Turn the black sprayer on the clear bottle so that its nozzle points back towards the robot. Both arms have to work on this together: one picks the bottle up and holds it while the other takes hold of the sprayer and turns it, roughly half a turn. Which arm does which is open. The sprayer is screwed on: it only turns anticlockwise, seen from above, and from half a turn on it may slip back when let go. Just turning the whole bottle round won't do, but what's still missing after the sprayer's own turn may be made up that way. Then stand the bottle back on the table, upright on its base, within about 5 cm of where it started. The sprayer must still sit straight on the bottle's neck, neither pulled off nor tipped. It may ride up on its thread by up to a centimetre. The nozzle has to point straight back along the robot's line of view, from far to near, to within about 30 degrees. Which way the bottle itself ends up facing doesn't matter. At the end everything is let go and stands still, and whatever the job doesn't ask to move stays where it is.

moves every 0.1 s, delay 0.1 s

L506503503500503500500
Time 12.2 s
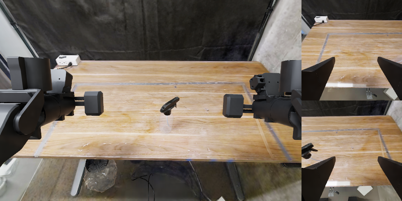C546 R570588334502566575600500498086 L444583333500561579600500501087

L522512512500510500500
L543526520501520499500
L562537521502528499500
L574543516503533499500
L579546506503535499500
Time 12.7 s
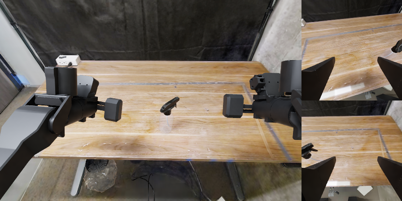C546 R570588334502566575600500498086 L463595341524560576596498471087

L578545494504535498500
L568540486504531498500
L552531483503524498500
L530519488502515498500
L512508494501506499500
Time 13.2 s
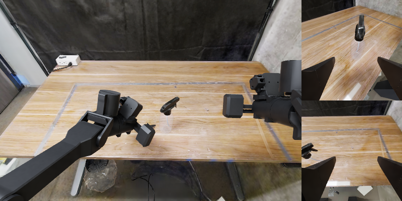C546 R570588334502566575600500498086 L495615337561555557569498427087

L502501499
hold
hold
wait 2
R494499502499500503500 L502503502502500499500
R489498504497501505500 L504507503503500497500
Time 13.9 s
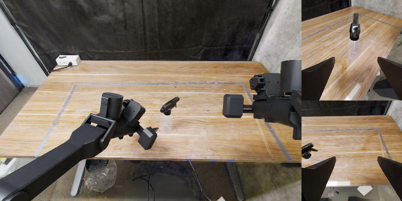C546 R570588334502566575600500498086 L497616336564554555567498425087

R486498505496501506500 L505509503503499496500
R490498503497501504500 L503507502502499497500
R491499503497501504500 L503507502502500497500
R488499503496501505500 L504509504502500497500
R486498504496502506500 L505510504503499497500
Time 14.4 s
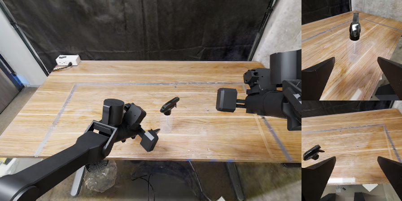C546 R564587336497570571600508496086 L499620338566548558567499426087

R485499504496502506500 L505509504503499496500
R486499504496501505500 L504510504503500496500
R488499503496501504500 L503508504502500497500
R489499502496502504500 L504508503502500497500
R486499502496502505500 L506508504503500497500
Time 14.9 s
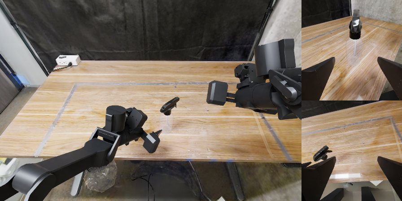C546 R557587338493575566598516492086 L501624340568541561567499426087

R485499502496502505500 L506510505503500497500
R486499502495502505500 L506509505503500497500
R485500501495502504500 L505509505502500496500
R486498501496501504500 L505510504502500497500
R486500501496502504500 L506508505503500497500
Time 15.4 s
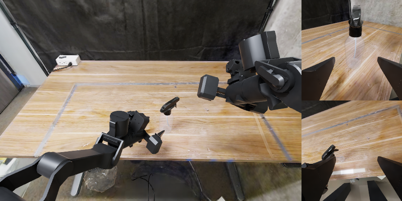C546 R550587338489579560597523487086 L504629342570534563567499426087

R486501500495502504500 L506509506503500497500
R484501500495502504500 L506508507502500497500
R484500500495502504500 L507508507502500497500
R485500500495503503500 L507508507502500497500
R485501500495502503500 L507507506503500497500
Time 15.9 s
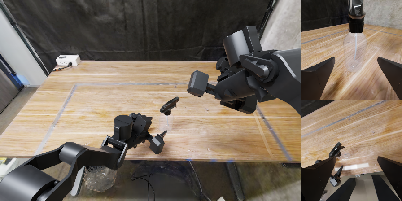C546 R542587338486583553594527482086 L507633345572528564566499425087

R490500500497501503500 L504505504
R490501499497502502500 L505504505501500498500
R488502499496502502500 L507504507501501498500
R486502497495502502500 L507505507502501498500
R488501498496502502500 L506504506
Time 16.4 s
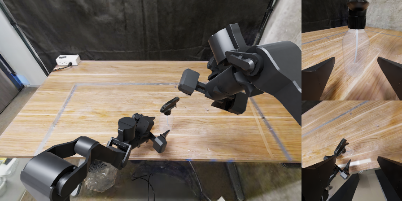C546 R536588338485586548593530476086 L510636348573523564566499425087

R490501499496503502500 L506504505501501499500
R490501499496502502500 L506503505501501498500
R490500498497502502500 L506503505
R492501499497502502500 L504503504
R492501499 L504502504501500499500
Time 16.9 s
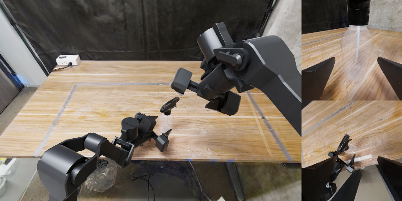C546 R531588337484589543591530471086 L513638350575520564565499424087

R496500499 L502502503
R497500499499501500500 L502501503
R495501499498501501500 L502501503
R495500499498501501500 L503501503
R495500499498501501500 L502501503
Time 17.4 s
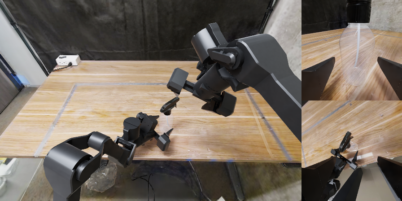C546 R528589336483590540590531469086 L515638352575519563565499424087

R496500499 L502501502500500499500
R496501499499501500500 L502502502
R496500499499501500500 L502501503
R496501499498501501500 L502500503
R496501499 L503501502500501500500
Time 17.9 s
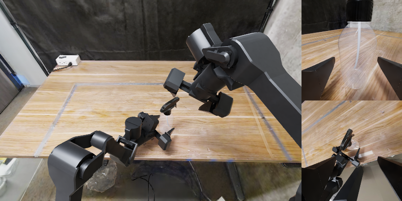C546 R526589335483591538589531467086 L516639353575518563564499424087

R496501500498501500500 L503502502
R496500499 L502501503
R496500499499501501500 L502501502500500499500
R496500499499501501500 L502501502
R497501500 L501501502
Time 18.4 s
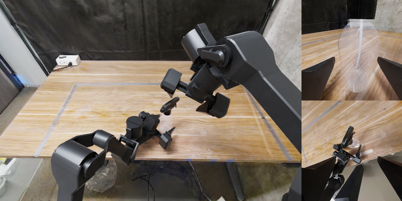C546 R524589335483592536589530465086 L517639354576518563564499423087

hold
hold
hold
hold
L500500500500500500460
L500500500500500500460
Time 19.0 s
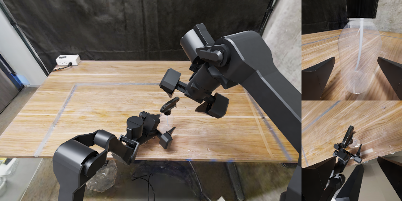C546 R523589335483592536588530464086 L517640354576518563564499423079

L500500500500500500460
L499500500500500500460
L499500500500500500460
L500500500500500500460
L503495499503496501490
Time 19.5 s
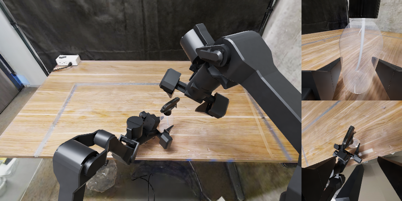C546 R523589335483592536588530464086 L517640354576518563564499423055

L506489498505492502490
L509485496508488502490
L508483495510485502490
L506484491509484502490
L504484488509483502490
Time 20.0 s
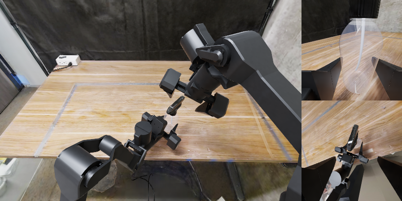C546 R523589335483592536588530464086 L521634352563512577576510436055

L501485486509483501490
L498487484508482500490
L497491488505488500490
L497496494502494500490
L498498496501497500490
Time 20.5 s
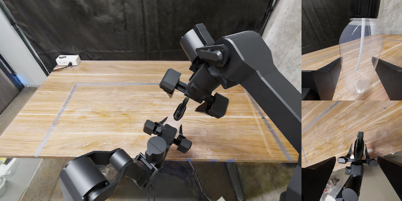C546 R523589335483592536588530464086 L522628346542503591589519458055

L498498496501496500490
L498497496501496500490
L499497496501497500490
L500498496501498500490
hold
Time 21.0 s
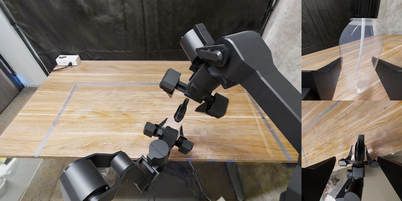C546 R523590335483592536588530464086 L521627344537501593591520463055

hold
hold
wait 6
R500506500497501499500
R501512500494501498500
R501511500495501498500
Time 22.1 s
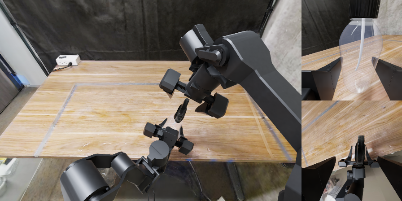C546 R523591335484593534588529463086 L521627344537501593591520464055

R501510501496501499500
R500510501497500499500
R500512501497500499500
R500511501497500499500
R500510501497501499500
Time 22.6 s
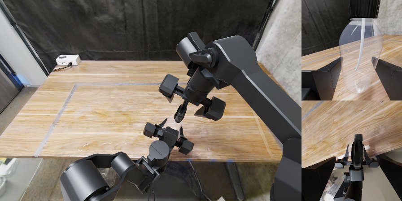C546 R524596335487595528589524461086 L521627344537501593591520464055

R500509501497501499500
R501508501
R500508500498500499500
R500507500
R500503501
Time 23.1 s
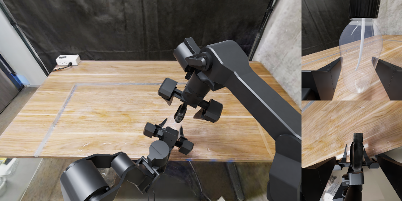C546 R524600335488596525589522459086 L521627344537501593591520464055

R500504500
R500504500499500500500
R500505500
R500504501
R500506501499500499500
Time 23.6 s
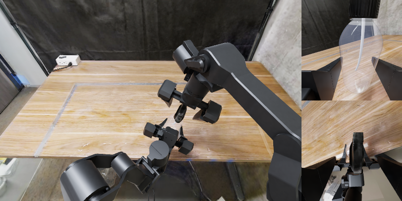C546 R524602336488596524589521459086 L521627344537501593591520464055

R500505501
R500505501
R500506501
R500505500499500500500
R500505500
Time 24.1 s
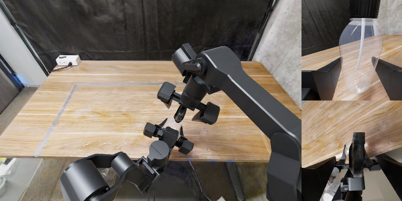C546 R523604336489597523589520459086 L521627344537501593591520464055

R500504500
R499503500
hold
hold
hold
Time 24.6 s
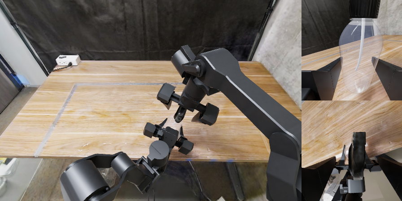C546 R523606336489597523589520459086 L521626344537501593591520464055

hold
R501500499499500500460
R501500500499501500460
R500500500500500500460
R499500500500500500460
R500501501500500500469
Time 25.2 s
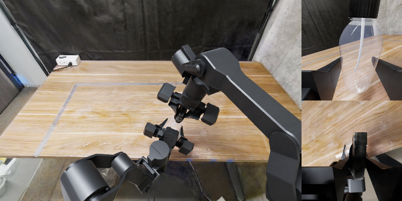C546 R523605336489597522589520458029 L522627344537501593591520463055

R500500501500500500472
R500500500500500500473
R500500500500500500473
R500501500500500499473
R500501500501486496490
R500500500503471492490
R500500499505456488490
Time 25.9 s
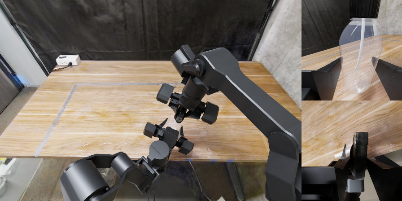C546 R523605336489597522591519463027 L521627344537501593591520464055

R500500500507449486490
R501501500507445485490 L500501500
R501501500507445485490
R501501500507445485490 L499502500
R501500500507445485490 L499502501
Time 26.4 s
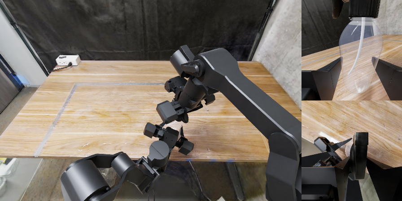C546 R523606336488597523582496557027 L522627344537501593591520463055

R501500500507446485490 L499503501
R501500501507446485490 L500502500
R502500501507445485490 L499502501
R502500501507445485490 L500501500
R502501501507446485490
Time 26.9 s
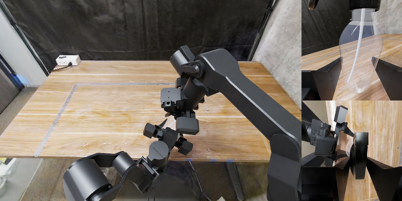C546 R523605336487597522496477597027 L521628344537501593591521464055

R501500501508446485490
R502500501507452486490
R502500501506459488490
R502501501503478493490
R502500501501493498490
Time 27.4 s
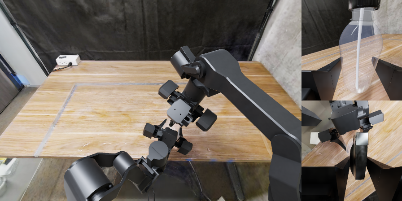C546 R523605335487597522423476559027 L521628345537501593591520464055

R501500502
R501500502
hold
R502501501
R501500501
R501500501
R502501502
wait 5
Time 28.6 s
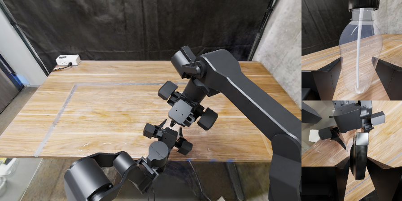C546 R523606336487597522422476557027 L521628344537501593591520464055

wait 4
R500500500500500500540
R500500500500500500540
R501500501500500499540
R498500499500499500525
R498500499500499500505
R498500498
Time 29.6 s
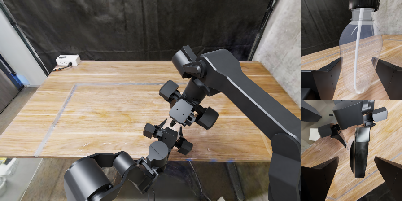C546 R524606337489597523422477558074 L521628344537501593591520464055

R498499498
R498500498
R498500499
R499494498501500501500
R500488496
R501485495502500502500
R500488496
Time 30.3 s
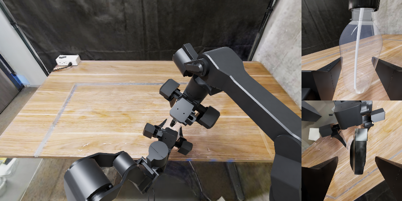C546 R524603336488596525422476557076 L521628344537501593591520464055

R501489496502499502500 L499501503499499499490
R502488495 L500502505498499498490
R504487493502499502500 L499503507497499498490
R504487493503499502500 L499503506497499498490
R504487494503499502500 L498503506496499498490
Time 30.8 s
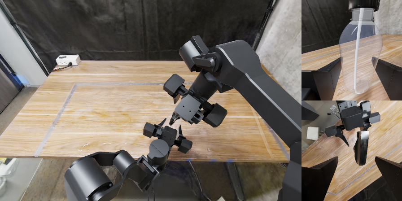C546 R527597334486595529422472556076 L520629346535503594592517465055

R503488494 L499502506497499499490
R505489494502500501500 L498504507496498498490
R506490493 L498506508496498498490
R506492493502499501500 L497507508495498498490
R505492494502499502500 L497506507496498498490
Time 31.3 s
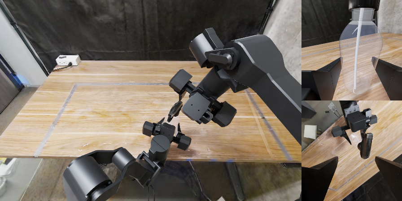C546 R530591332485593533423468555076 L519631349533508594594512467055

R504493494502499501500 L497504507496498498490
R503493495502500501500 L498504507497499498490
R503494495 L499504506497499498490
R503495495501499501500 L499503505498499498490
R502496496 L499503503
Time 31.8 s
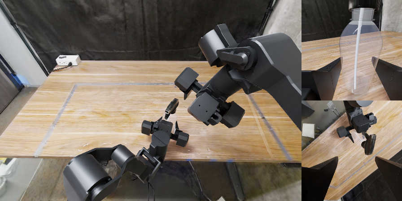C546 R533588330484592536423465554076 L517634353530513595595507469055

R502497497501499501500 L500503502498500499490
R501498496 L499504502
R501498496 L499504502
R501498496501499501500 L500505501499499500490
R501498496 L500505502
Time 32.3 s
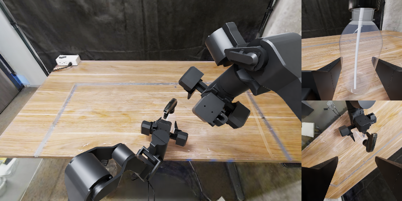C546 R535586329483591537424464553076 L517636354529515595595504470055

R501498497 L500504502499500499490
R501498497 L499504502
R501498497501500501500 L500504502499500499490
R501498497 L499505502
R501498496 L499503502499499499490
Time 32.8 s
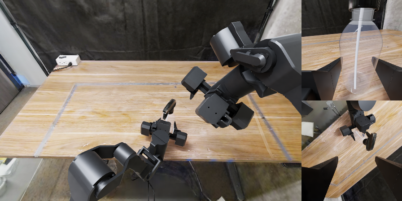C546 R536585328482590539424462553076 L516638355528516595596503471055

R501498496501499500500 L500504501
R501498496 L500504502499499499490
R500499498 L500504501
R499499498
R498500498
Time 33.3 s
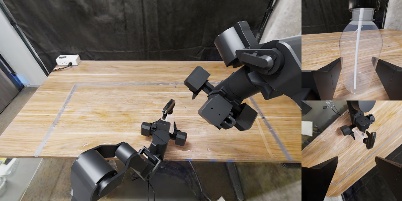C546 R537585327482590540424462553076 L516639355528517595596501472055

hold
R498500499
R498499499
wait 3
L500500500500500500532
L499499501500500500532
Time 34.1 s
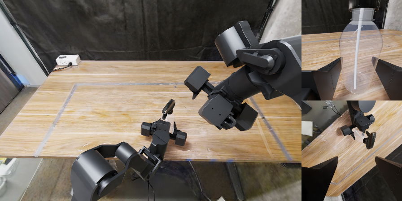C546 R537584327482590540424462552076 L516639355527517595596501472055

L500500500499500500530
L500500500500500500509
hold
L501498500
hold
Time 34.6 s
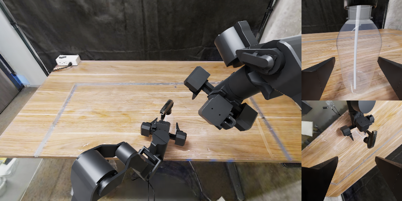C546 R537584327482590540424462552076 L516640355527517595596501472086

hold
hold
L500499500500505500500
L501499500500510500500
L501501499499516501500
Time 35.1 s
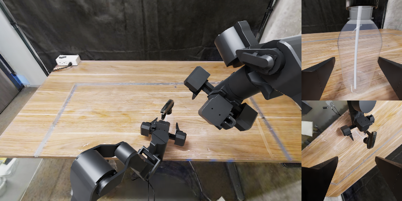C546 R537584327482590540424461552076 L516640355531517594595501469086

L501500499500519501500
L502500499500520500500
L502499498500520500500
L502499498500520500500
L501499498500521500500
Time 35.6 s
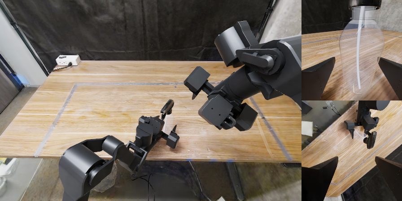C546 R537584327482590540424461552076 L517640355559518579580499440086

L501499499500518500500
L501499499500514500500
L501500499500507500500
hold
hold
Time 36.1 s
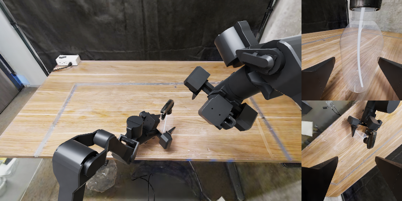C546 R537584327482590540424461552076 L517640354576518562564498423086

hold
hold
L499499500500500500460
L499500500500500500460
L500499500501500500460
L500501500500500500460
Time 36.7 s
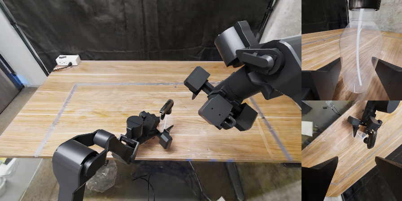C546 R537584327482590540424461552076 L517640354576518563564498423056

L500500500500500500460
L500500499500500500460
L500500500500495500490
L500501500500491500490
L499501500500485500490
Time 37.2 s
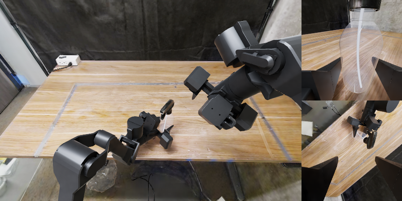C546 R537584327482590540424461552076 L517640354573518566567499426056

L498501501500481500490
L498500501500479500490
L499500500500480500490
L499500500500480500490
L498501500500480500490
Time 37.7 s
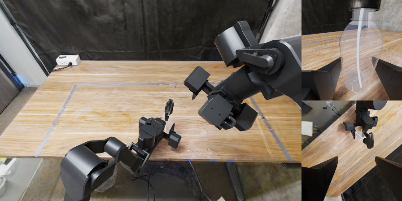C546 R537584327482590540424461552076 L517640355551517584585501448056

L498500501500483500490
L499500501500486500490
L499500500500493500490
hold
hold
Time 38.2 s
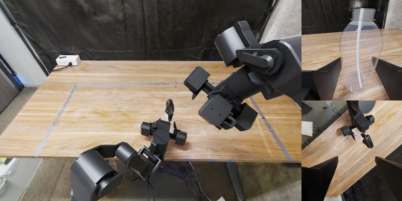C546 R537584327482590540424461552076 L516639355527517595596502472056

hold
hold
hold
L500501500500500500532
L500501500500500500532
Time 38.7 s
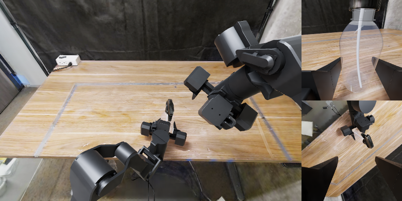C546 R537584327482590540424461552076 L516639355528517595596502472056

L500501500500500500530
L500500500500500500509
hold
hold
hold
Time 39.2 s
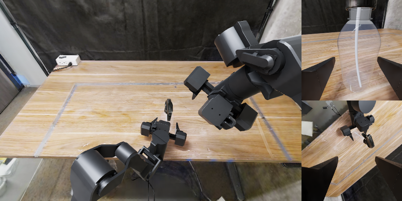C546 R537584327482590540424461552076 L516640355528517595596502472086

hold
hold
L497494491499501500500
L495488482497501500500
L491480473495502501500
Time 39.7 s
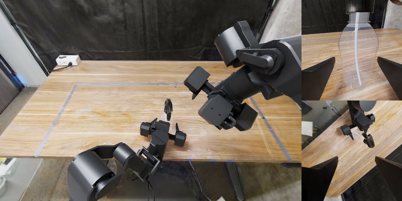C546 R537584327482590540424461552076 L516639354528518594596502471086

L489475468493503502500
L488472468490502504500
L489470469488502504500
L488470472486501505500
L490470473486500505500
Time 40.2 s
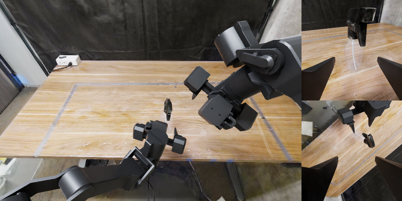C546 R537584327482590540424461552076 L511626339530532590595502468086

L492475479488499504500
L495480485490500503500
L497490493495500502500
L499496498
L501500500
